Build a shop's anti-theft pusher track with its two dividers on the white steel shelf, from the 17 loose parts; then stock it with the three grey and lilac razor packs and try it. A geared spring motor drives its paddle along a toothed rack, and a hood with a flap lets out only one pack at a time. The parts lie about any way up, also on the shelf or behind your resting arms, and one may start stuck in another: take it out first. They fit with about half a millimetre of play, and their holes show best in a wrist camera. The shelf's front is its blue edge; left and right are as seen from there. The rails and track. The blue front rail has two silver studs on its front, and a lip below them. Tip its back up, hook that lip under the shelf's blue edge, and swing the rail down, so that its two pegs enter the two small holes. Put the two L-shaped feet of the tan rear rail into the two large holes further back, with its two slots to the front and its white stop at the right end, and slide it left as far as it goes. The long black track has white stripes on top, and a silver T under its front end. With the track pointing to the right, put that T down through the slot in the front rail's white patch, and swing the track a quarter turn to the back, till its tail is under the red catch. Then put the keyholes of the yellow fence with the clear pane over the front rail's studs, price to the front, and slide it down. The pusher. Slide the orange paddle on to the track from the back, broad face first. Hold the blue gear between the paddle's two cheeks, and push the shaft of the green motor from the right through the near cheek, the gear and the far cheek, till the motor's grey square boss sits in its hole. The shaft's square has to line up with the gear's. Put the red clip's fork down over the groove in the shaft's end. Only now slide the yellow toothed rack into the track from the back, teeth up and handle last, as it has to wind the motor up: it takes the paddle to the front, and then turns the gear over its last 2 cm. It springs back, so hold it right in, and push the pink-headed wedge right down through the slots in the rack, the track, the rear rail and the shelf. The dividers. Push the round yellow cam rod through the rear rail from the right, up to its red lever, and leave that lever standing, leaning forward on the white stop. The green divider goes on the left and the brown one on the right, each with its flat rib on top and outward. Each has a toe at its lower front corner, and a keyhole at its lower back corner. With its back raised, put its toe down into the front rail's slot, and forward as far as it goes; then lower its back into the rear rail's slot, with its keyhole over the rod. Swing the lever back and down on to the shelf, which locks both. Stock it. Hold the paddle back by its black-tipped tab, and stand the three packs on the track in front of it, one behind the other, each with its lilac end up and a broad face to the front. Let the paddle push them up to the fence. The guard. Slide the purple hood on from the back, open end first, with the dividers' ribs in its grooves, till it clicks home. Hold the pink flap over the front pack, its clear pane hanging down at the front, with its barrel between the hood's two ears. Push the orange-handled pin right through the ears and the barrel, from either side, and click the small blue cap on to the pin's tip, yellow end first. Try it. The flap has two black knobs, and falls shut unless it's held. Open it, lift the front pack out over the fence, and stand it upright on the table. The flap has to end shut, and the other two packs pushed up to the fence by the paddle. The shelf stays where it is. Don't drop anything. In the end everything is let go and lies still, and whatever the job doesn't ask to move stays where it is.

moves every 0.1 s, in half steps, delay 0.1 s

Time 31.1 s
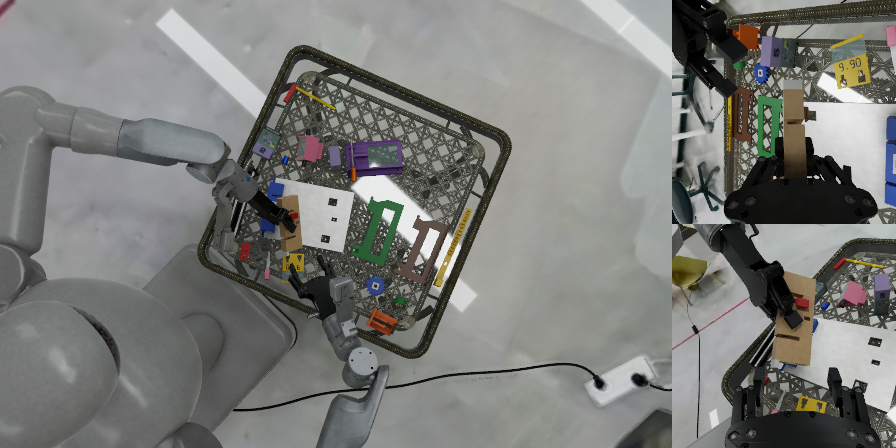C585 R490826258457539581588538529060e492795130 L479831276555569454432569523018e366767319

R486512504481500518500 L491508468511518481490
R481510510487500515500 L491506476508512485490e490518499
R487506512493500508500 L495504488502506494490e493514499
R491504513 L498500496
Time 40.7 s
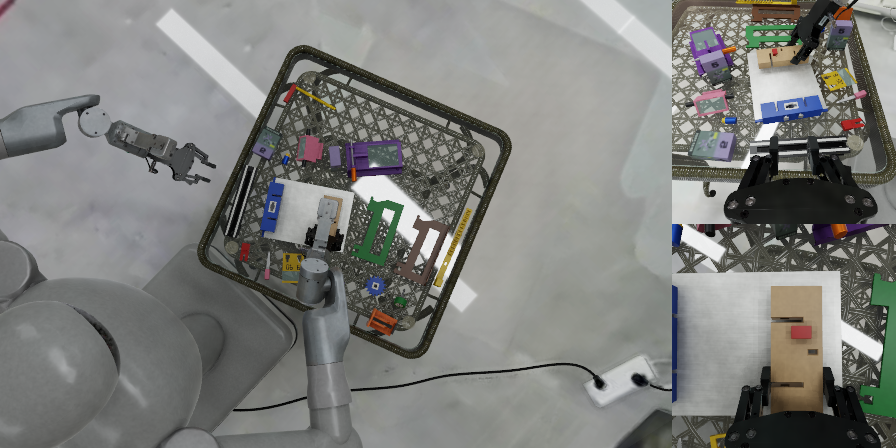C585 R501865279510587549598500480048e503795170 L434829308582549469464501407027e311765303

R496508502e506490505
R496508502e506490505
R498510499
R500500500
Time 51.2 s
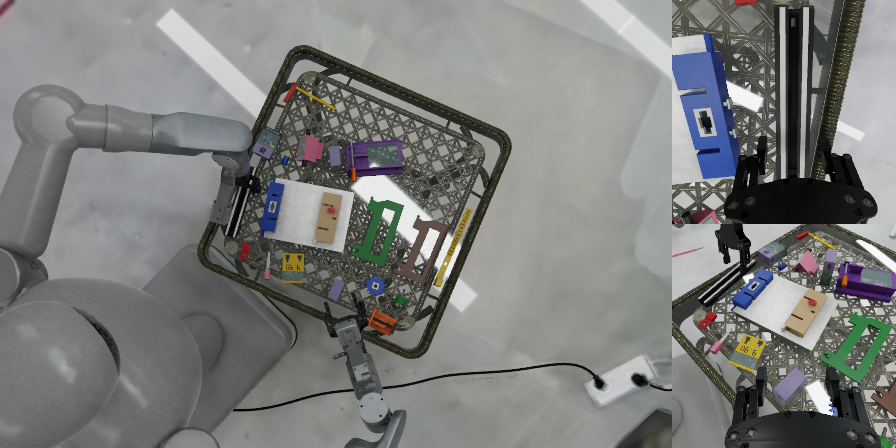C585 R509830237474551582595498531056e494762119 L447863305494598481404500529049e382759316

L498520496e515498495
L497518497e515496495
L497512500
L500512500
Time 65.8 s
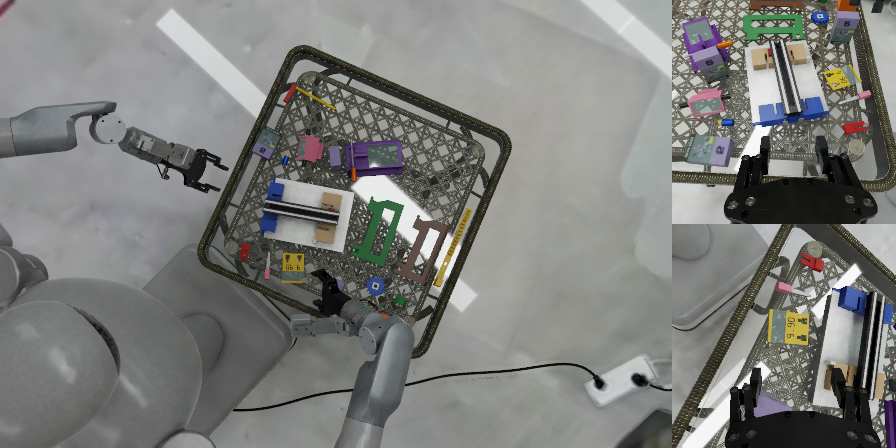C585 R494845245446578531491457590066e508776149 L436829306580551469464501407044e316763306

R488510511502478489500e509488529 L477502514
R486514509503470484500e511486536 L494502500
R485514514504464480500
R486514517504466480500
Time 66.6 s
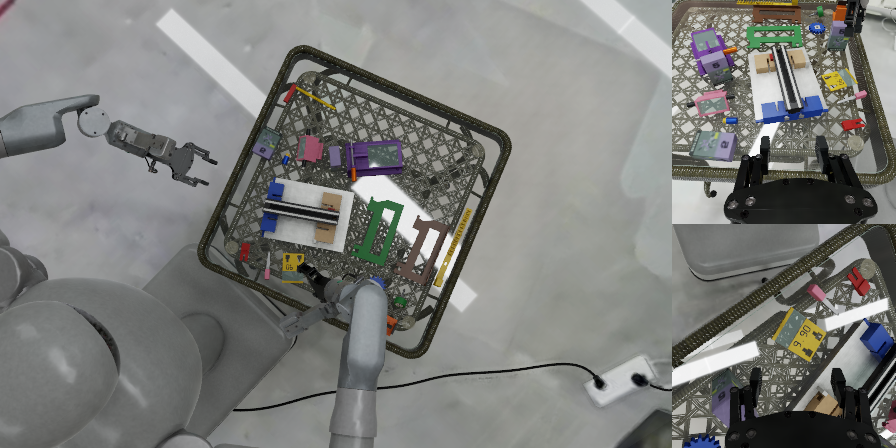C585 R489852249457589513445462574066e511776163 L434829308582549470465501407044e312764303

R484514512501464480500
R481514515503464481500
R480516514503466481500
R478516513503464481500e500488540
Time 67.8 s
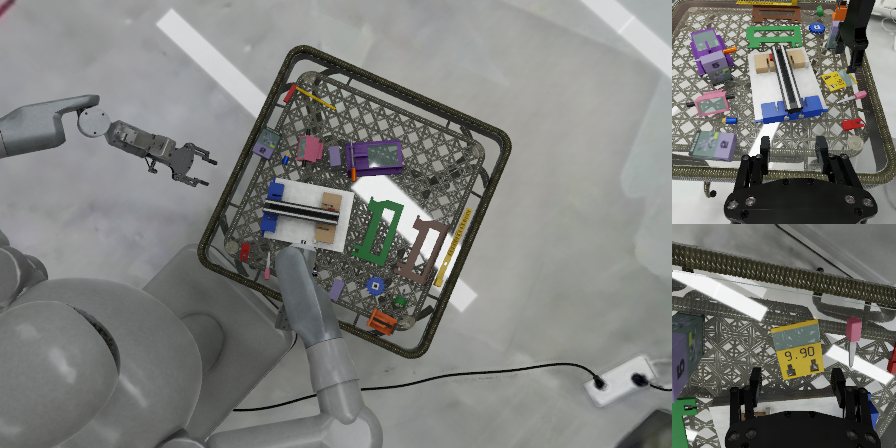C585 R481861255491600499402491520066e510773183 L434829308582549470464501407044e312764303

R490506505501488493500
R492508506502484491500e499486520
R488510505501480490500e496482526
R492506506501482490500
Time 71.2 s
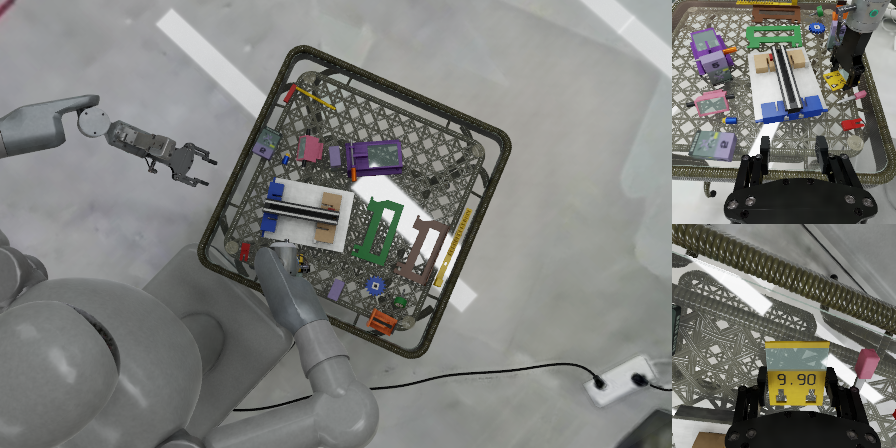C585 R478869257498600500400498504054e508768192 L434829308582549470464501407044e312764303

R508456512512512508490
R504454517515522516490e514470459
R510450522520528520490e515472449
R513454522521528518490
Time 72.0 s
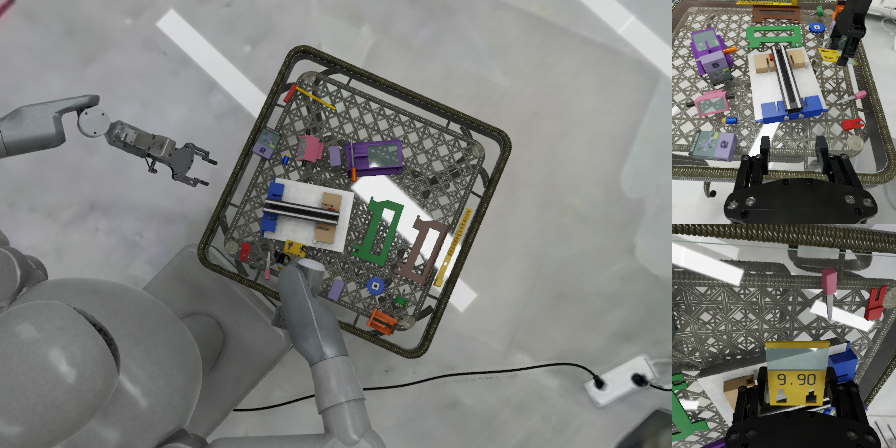C585 R481853264480594528409472531054e512762174 L434829308582549470464501407044e312764303

R505466518520526520490
R507468519520528520490
R507468519520528520490
R508468518520526520490
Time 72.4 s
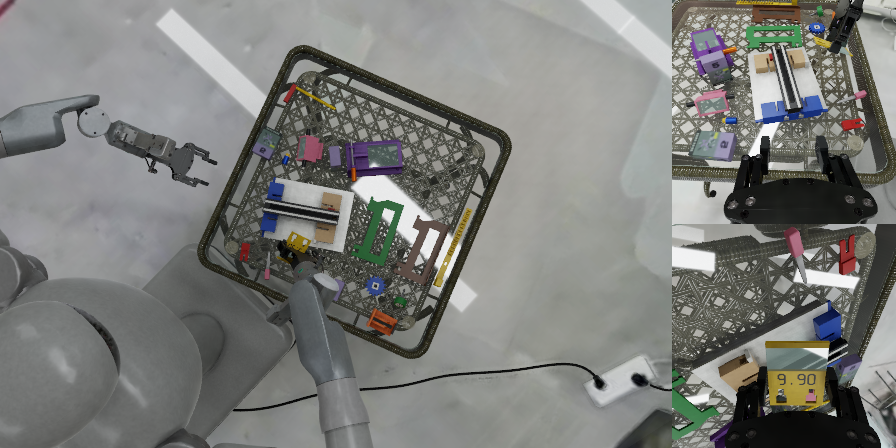C585 R482847268475587543419457541054e512763166 L434829308582549470464501407044e312764303

R505468518520526520490
R505470518518528521490
R505470518518526521490
R508470518520526520490
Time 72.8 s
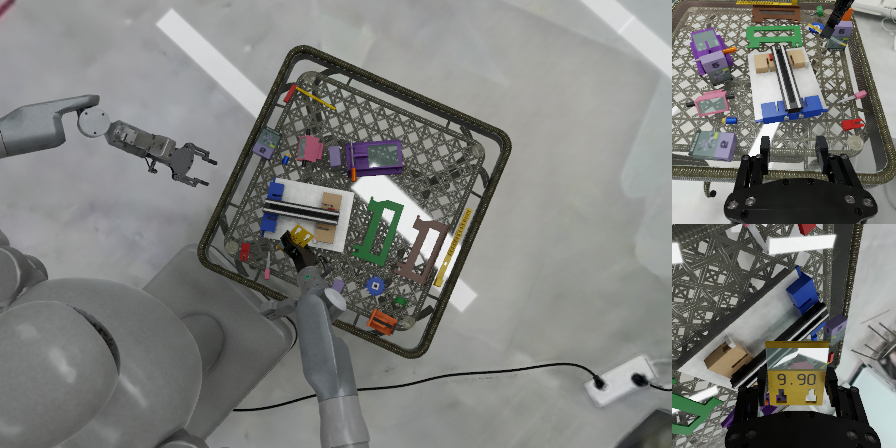C585 R483840272473576560435440547053e512765158 L434829308582549470464501407044e312764303

R507470517520528520490
R507472517520526520490
R507472517520526520490
R507472517518526521490
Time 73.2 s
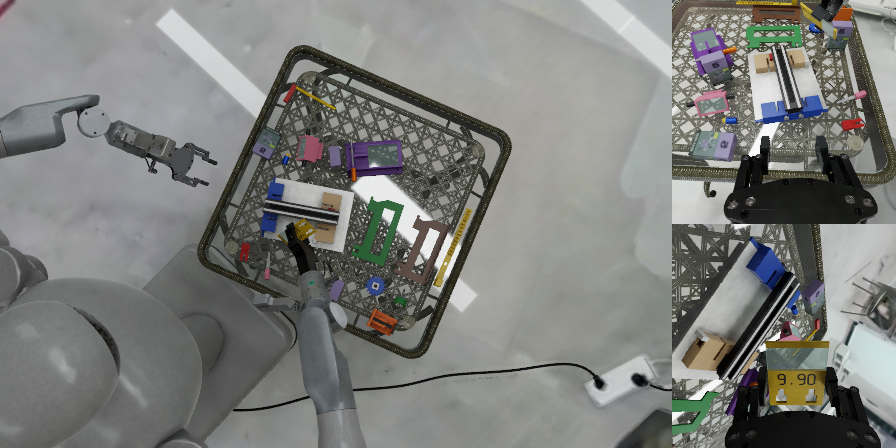C585 R485834276477562575453425547053e510768152 L434829308582549470464501407044e312764303

R505472515518526521490
R508474518520526520490
R507474517520526520490
R507474517518526521490
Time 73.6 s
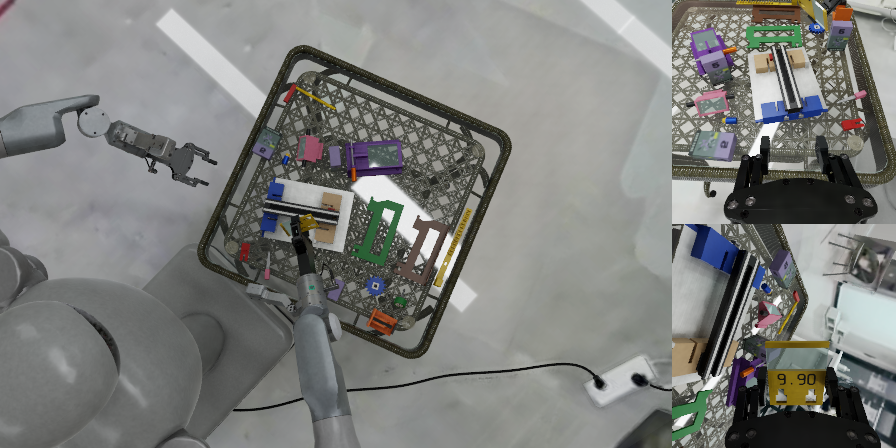C585 R487827281485545588476412541053e509771148 L434829308582549470464501407044e312764303

R507474517518526521490
R507476517517526520490e494530498
R501480514514522517490e494530500 L516474500500500500472
R499484513515518516490 L531448501498502499472
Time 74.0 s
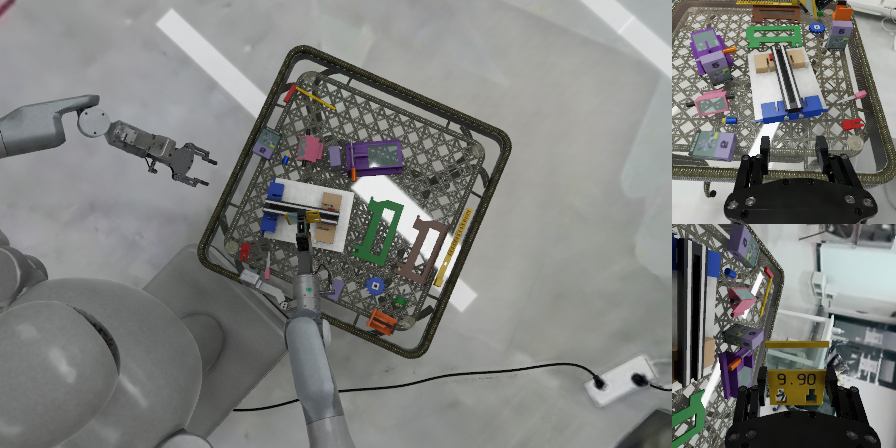C585 R489822284496534594492406533053e508774148 L434829308582549470465501406040e312763304

R499484513514516515490 L544430498500506494481
R499492507506510508490 L527456500
R498490509508510509490 L533462499
R504484511511514512490 L547456498498502499500
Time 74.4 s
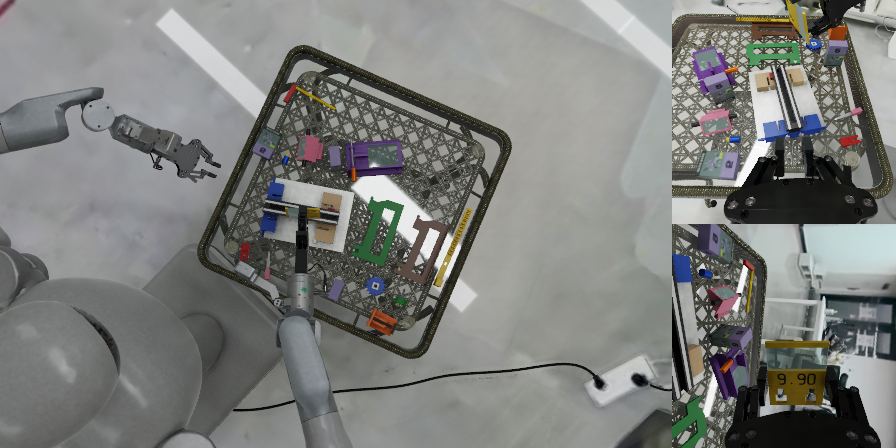C585 R490819286504525597504403525053e508778149 L440819308581548467463500407017e315762306

R501484511512516513490 L559444496501504496500
R501490508508510509490 L538464499
R498492509506510511490 L541466496500504497500
R504486511511514512490 L552462495
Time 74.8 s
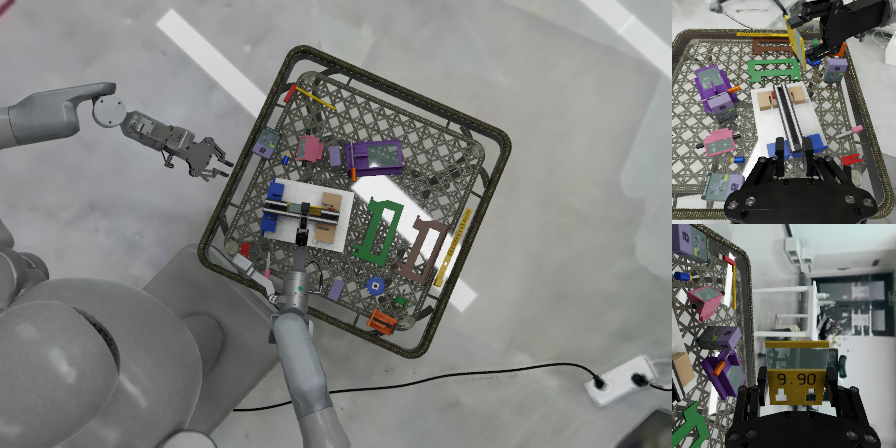C585 R491816288512519598513402517053e507781151 L449811306581546465461499408017e321760310

R499484513512516513490 L563452491501504496500
R501492508508510509490 L541468496
R498490509508510509490 L542472494
R504486511511514512490 L555468492498502499500
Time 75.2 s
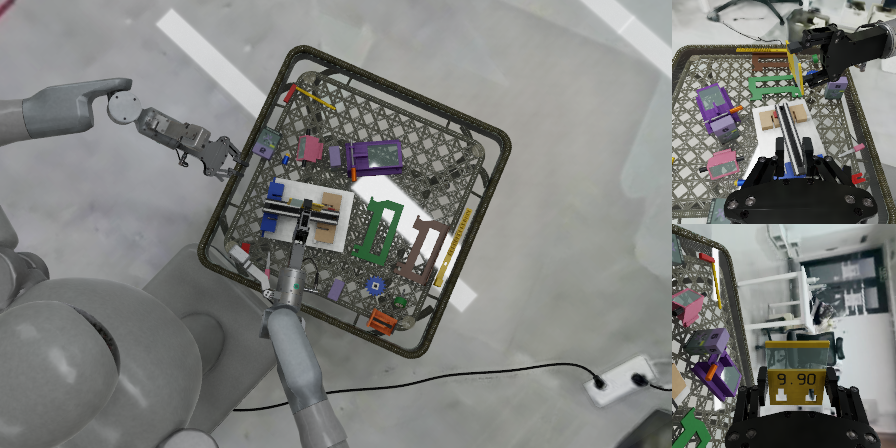C585 R492813289520513597520402509053e507786154 L458804305581545464460499409017e329759314

R501484514512516513490 L567458487500506497500e558502522
R501494508508510509490 L545474494e538508514
R502494507508510509490 L543490487
R506492508508512509490 L547496485498502499500
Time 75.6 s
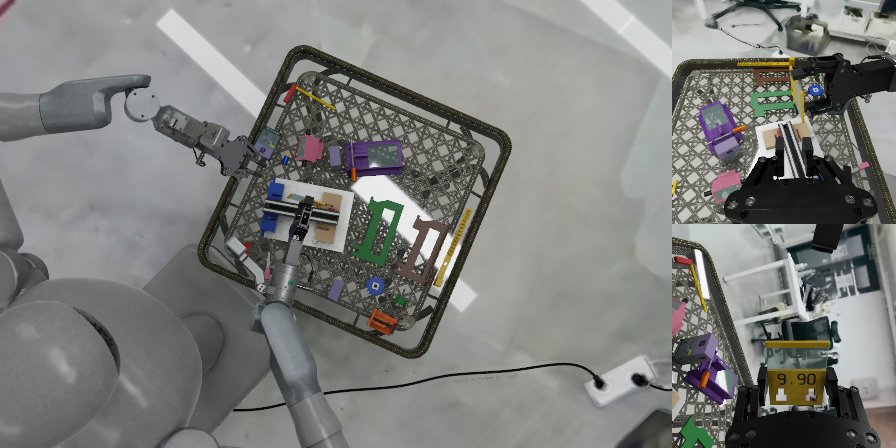C585 R492810291527507596528404499053e505790157 L469799303581544462458500409017e338759317

R502492510508512509490 L547492483
R505496507506510508490 L539494489
R503498505503508508490 L532496491
R505500504503506505490 L522496493
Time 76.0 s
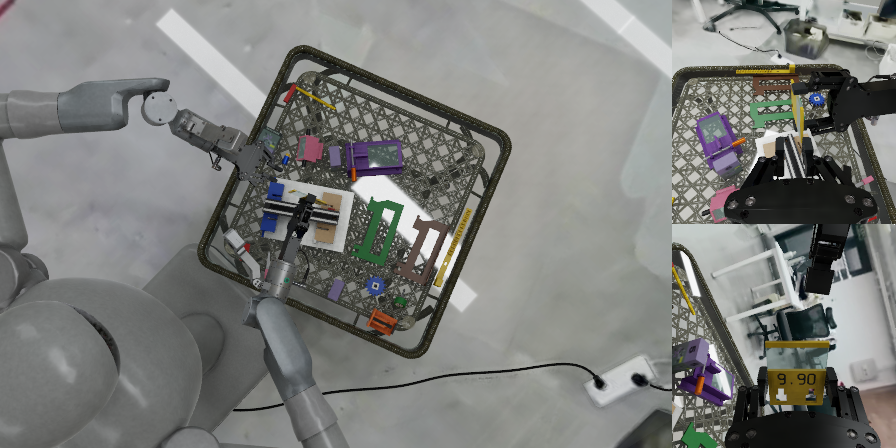C585 R493809292534504594532406492053e504794160 L477798300581544461456500410017e344758319

R503494505505506507490 L517502493
R505496507505508507490 L515504495
R503494508505508507490 L515506495
R502498507505508507490 L515504495
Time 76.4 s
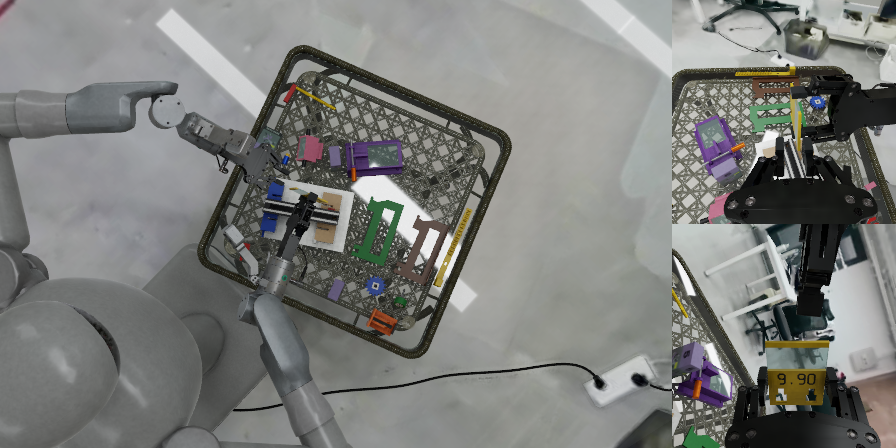C585 R493807293537502593535407488053e502797161 L479799299581544461456500410017e347758319

R505494507506510508490 L514506493
R503496505506510508490 L514506493
R502498504503506505490 L511504496
R502504501 L506500500
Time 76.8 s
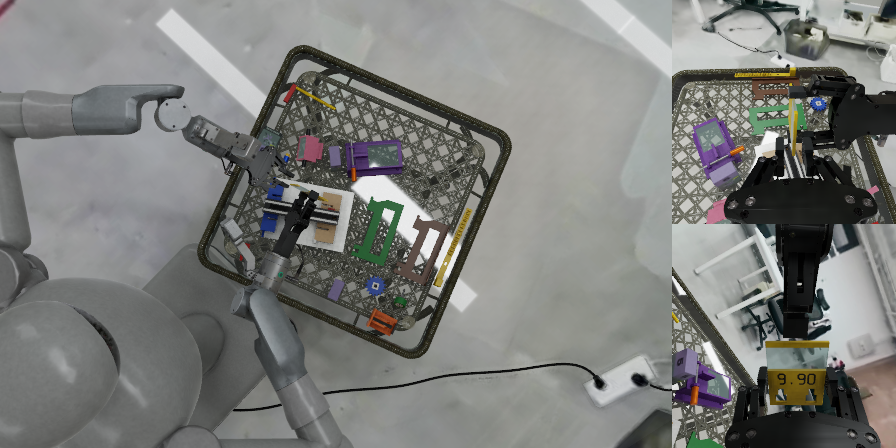C585 R493805294542499591538409481053e500800164 L481800298581544461456500410017e349759320

R504504501
R504504501
R503504500
R502504501
R502504501
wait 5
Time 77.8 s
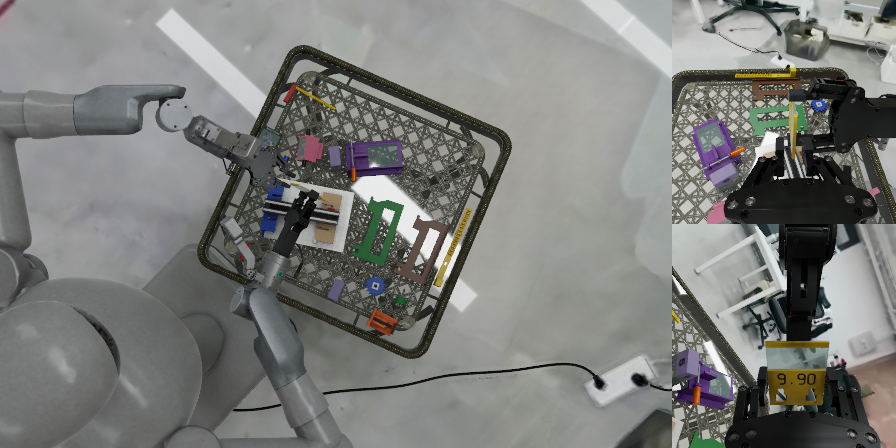C585 R494806295543500590538410481053e500801165 L482800298581543461456500410017e351759320

hold
L512508492500500497500
L520514486
L515514486501502498500
L514510491
L515510492
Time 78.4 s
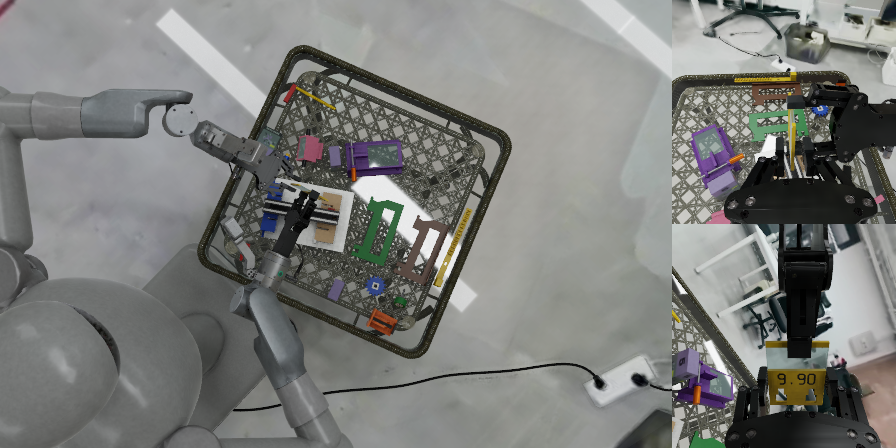C585 R494806295543500590539410481053e500801165 L485801296582542461456501410017e353760320

L512510492
L510508495
L510508495
L511508494
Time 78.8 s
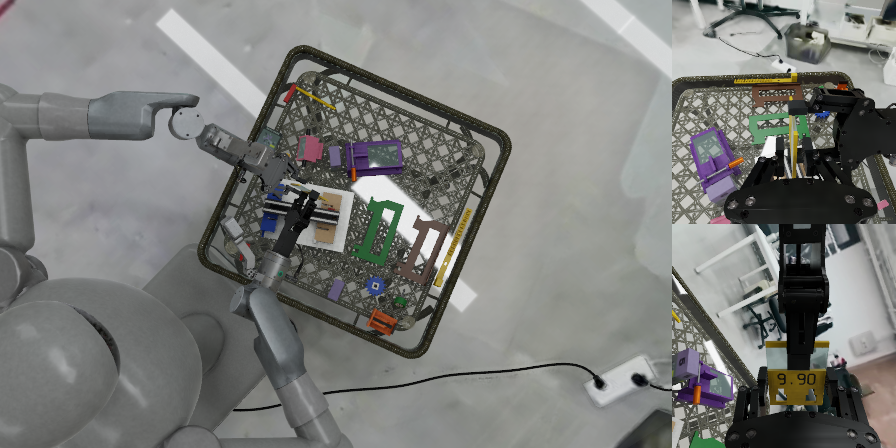C585 R494806295543500590539410481053e500801165 L488803295582542461456501410017e356761320

L507506495
L505506497
L505506497
L504504495500500500483
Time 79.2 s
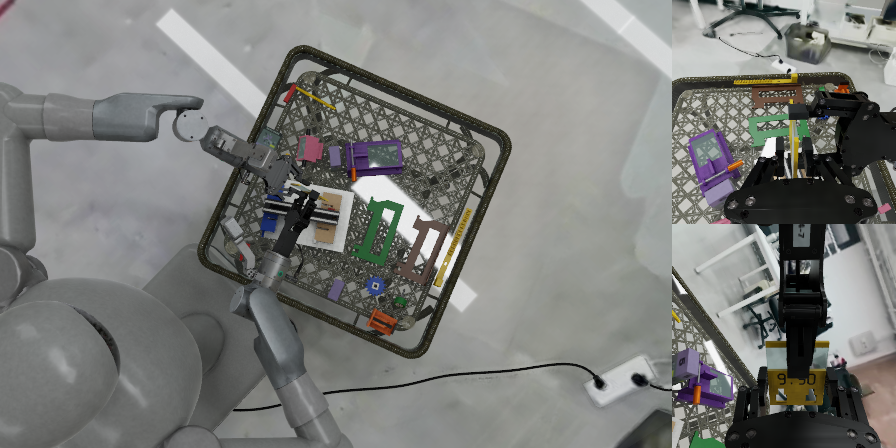C585 R494806295543500590539410481053e500801165 L489804294582542461456501410017e357761320

L501502498500500500483
L500502500500500500492
hold
hold
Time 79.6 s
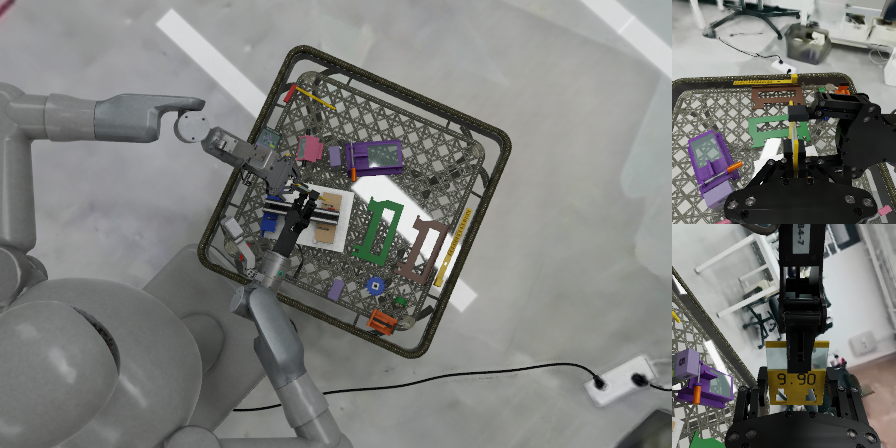C585 R494806295543500590539410481053e500801165 L490804294582542461456501410003e358761320

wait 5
R500500500500500500514
R500500500500500500512
R500500500500500500510
hold
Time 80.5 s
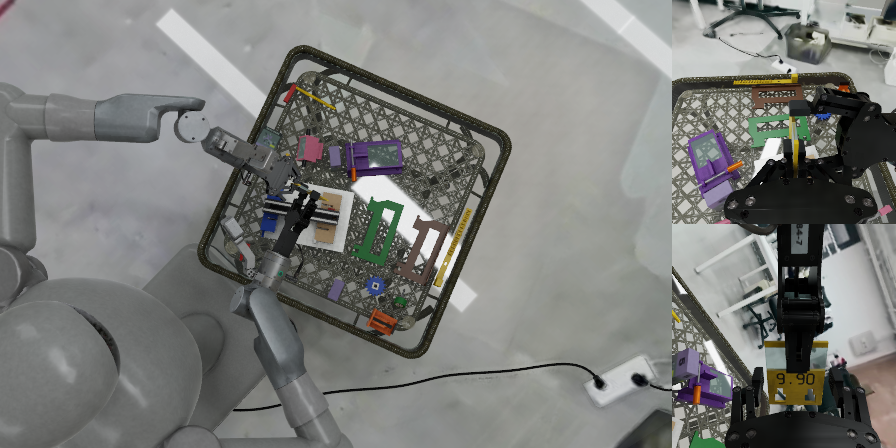C585 R494806295543500590539410481063e500801165 L490804294582542461456502410003e358761320

hold
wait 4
R497500492
R493500483
R488500474
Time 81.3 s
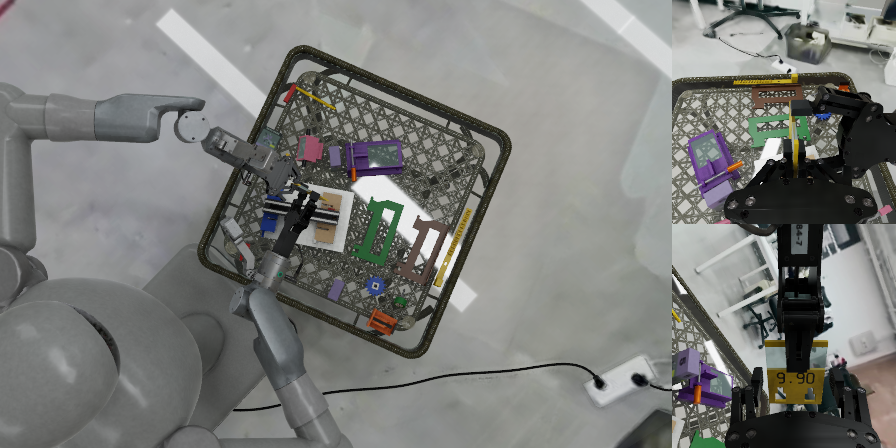C585 R493806293543500590539410481064e500801163 L490804294582542461456502410003e358761320

R484500467
R480500459 L480510501509510505498
R477500453 L462518504518520510498
R494512458492500512500 L458524511522524511498
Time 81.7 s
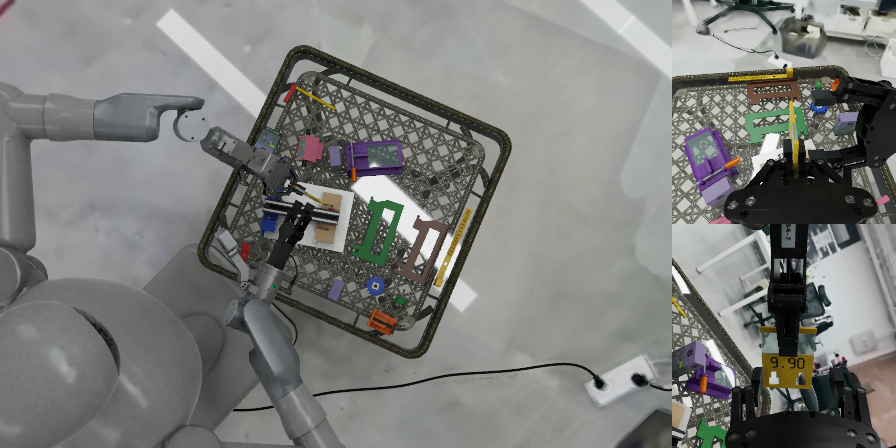C585 R490806287543500590539410481064e500800159 L487806293578546458451504413003e357760320

R510522467485500524500 L462528510525524511498
R525524471483500528500 L468534506525524511498
R527528476483500528500 L469534502523524510498
R528532474483500528500 L468536504523524510498
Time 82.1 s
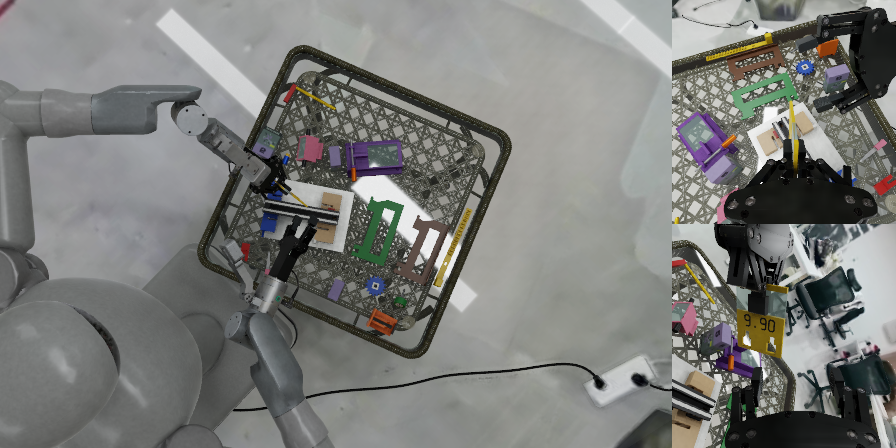C585 R493812280541520589556418492064e500797150 L478814295565561454434514426003e358756320

R525530474485498529500 L468536504524524513498
R525530471486498531500 L469536502524524513498
R525528469486498531500 L470538501525526511498e514496499
R525528466488498532500 L469540502525526511498e514498499
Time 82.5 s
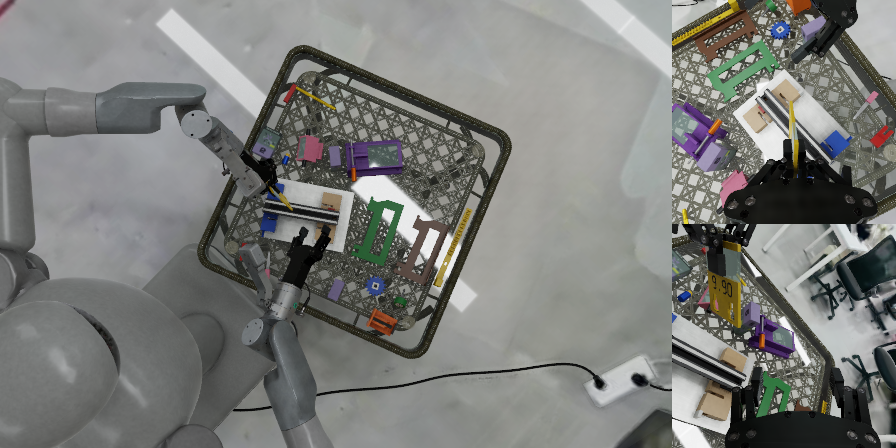C585 R496819276533536587572431501064e501792144 L471821296552573455422519440003e361754320

R527528463489496530500 L472538499522524511498
R530528460489496530500 L470540501522524511498
R531528455489496530500 L470538501522526511498
R529524451492494530500 L470540501524526513498
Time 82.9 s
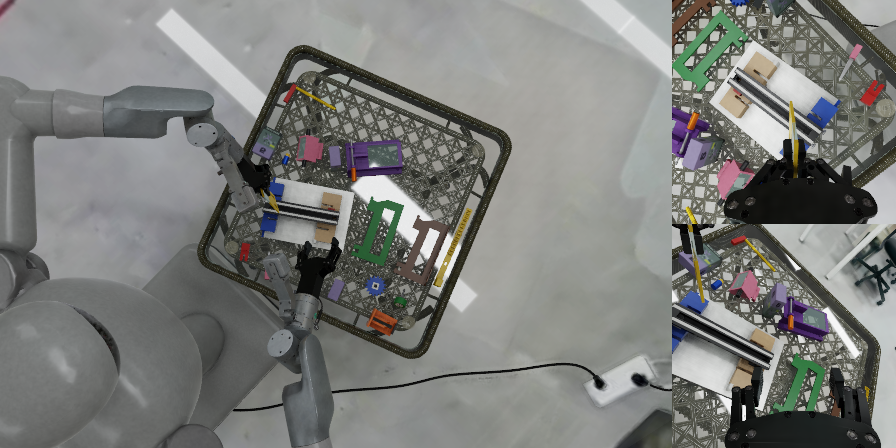C585 R500826267517551584588454510064e500782134 L464831296536585461410520461003e365753319

R529522448494494532500 L473540500524526513498
R530520441495492530500 L473540498524526513498
R530518438496492529500 L473540498524526513498
R532514430496490529500 L473540498522526511498
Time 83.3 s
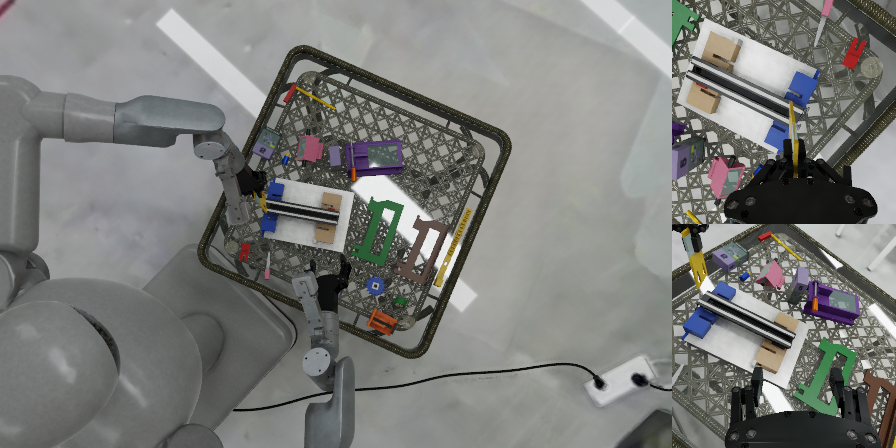C585 R503829258500555583595473517064e498773126 L459839297524592470404518479003e369751318

R529510427499488528500 L476540497522524511498
R525506450500494516500 L484524497515516508498
R519506448499492513500 L487520497513514506498
R510500440503486518500 L486524501515516508498
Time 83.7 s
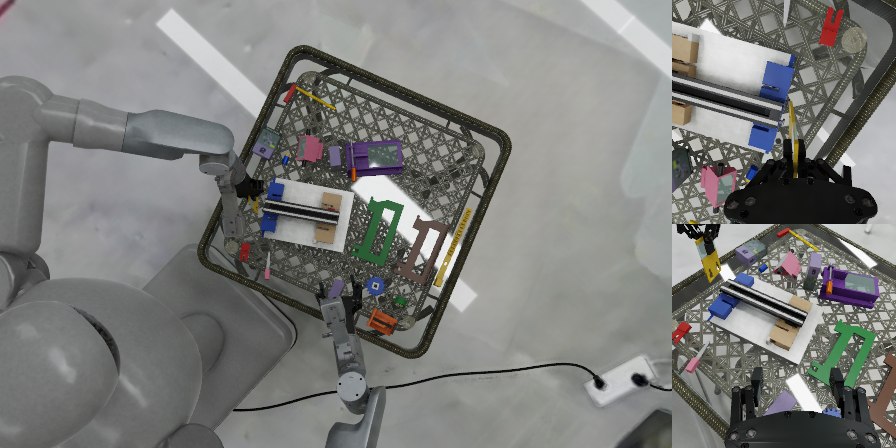C585 R506830246481553583596491527064e495765121 L455846297513597481401513496003e375749317

R524504433500490516500 L484528497515516508498
R514504462498496509500 L487532497518520510498
R508504488 L490534496519522511498
L493526496515516508498
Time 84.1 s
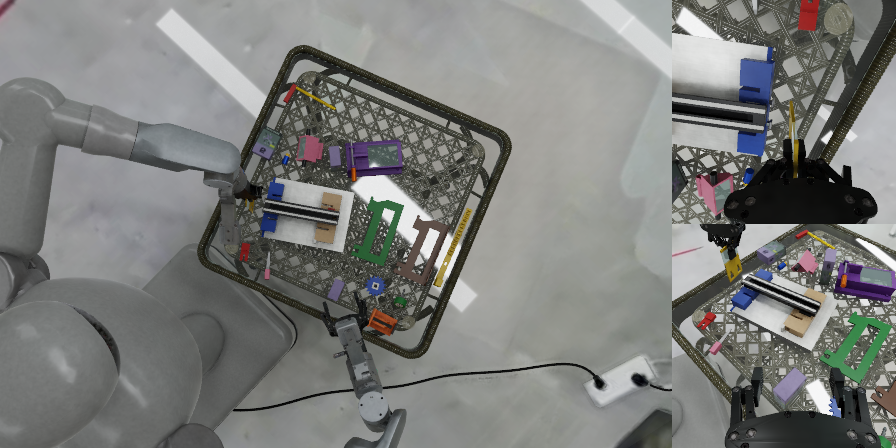C585 R509830238474551582595498531064e494762119 L452851297506599490401507508003e379749316

L501518496509510505498
L510514495507508504498
L512514495507508504498
L511512496507506504498
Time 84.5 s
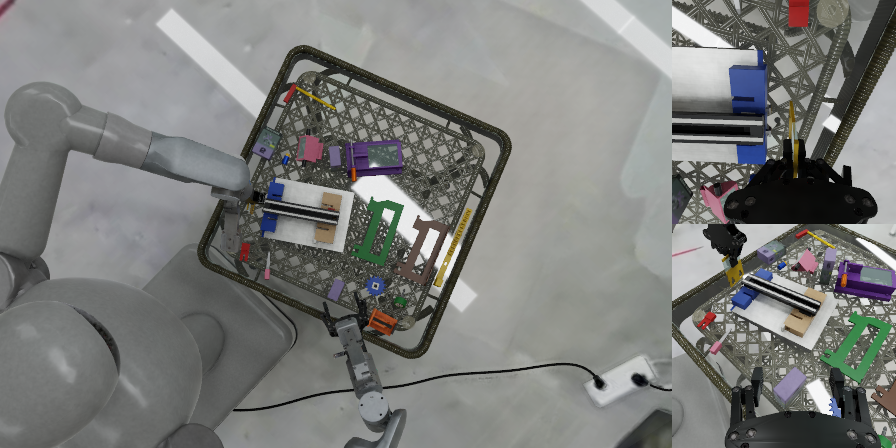C585 R509830238474552582595498531064e494762119 L453855296502600497401503516003e385749314

L510512498506506505498
L506508500503504503498
L507504498
L510500498
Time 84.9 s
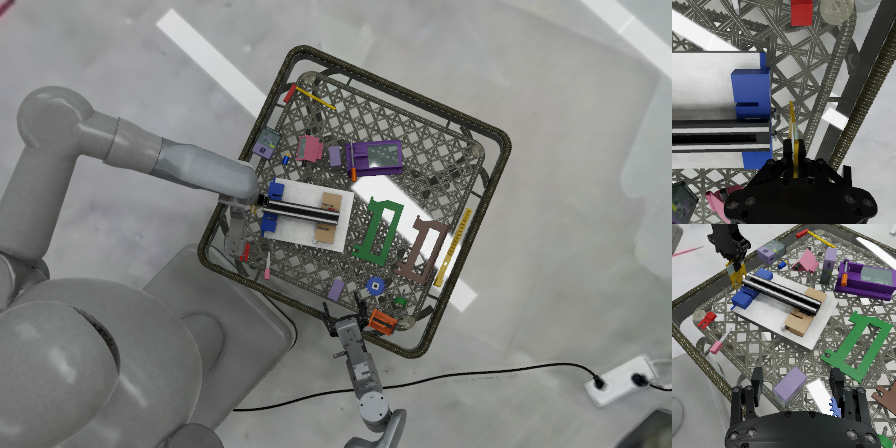C585 R509830237474552582595498531064e494762119 L455857295500600500402500519003e389750312

L508500497
L505500497
hold
hold
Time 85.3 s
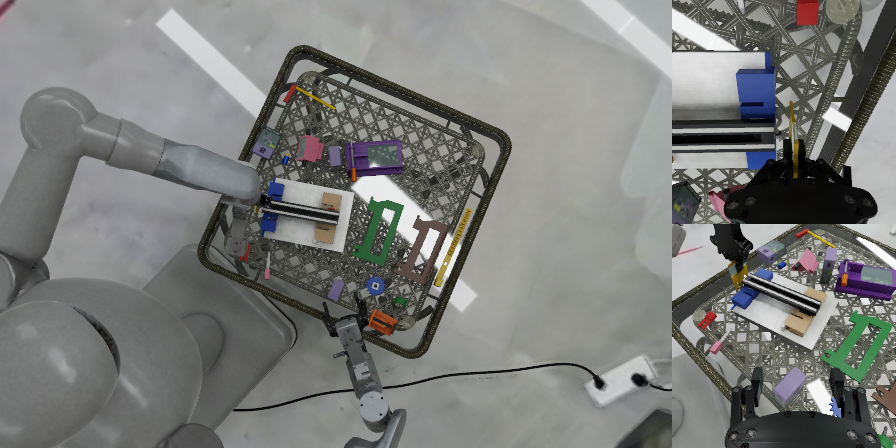C585 R509830237474552582595498531064e494762119 L456857295500600500402500519003e390750312

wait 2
L504498498
L507500498
L508500499
L507500498
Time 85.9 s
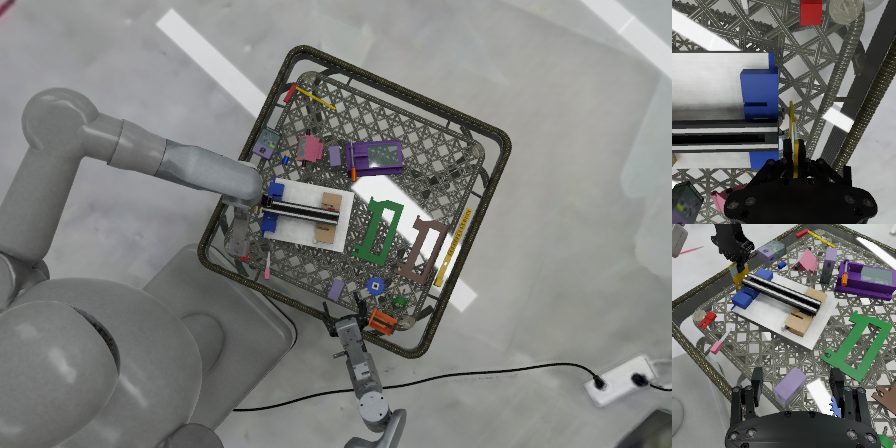C585 R509830237474552582595498531064e494762119 L457857295500600500402500519003e391750311

L507500498
L507500498
L506500500
L507500498
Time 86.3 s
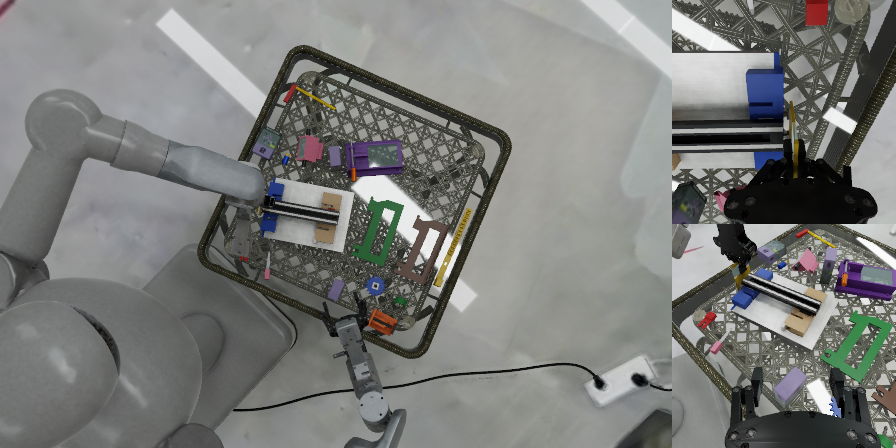C585 R509830237474552582595498531064e494762119 L459857295500600500402500519003e392751311

L507500498
L507500498
L506500500
L507500498e509492492
